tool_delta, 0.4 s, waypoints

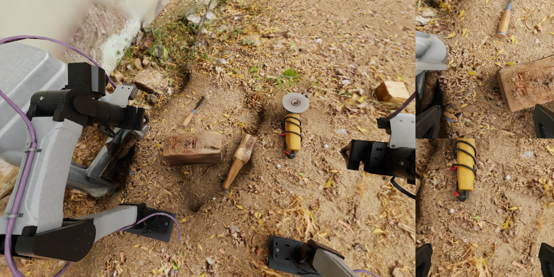R 363 430 141, 10 88 47, 99 -2 -17, 90. L -279 461 296, 11 90 42, 98 -1 -22, 76. Camera 781, -7 90 42, 100 8 0

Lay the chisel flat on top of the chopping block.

L554537666493484519499
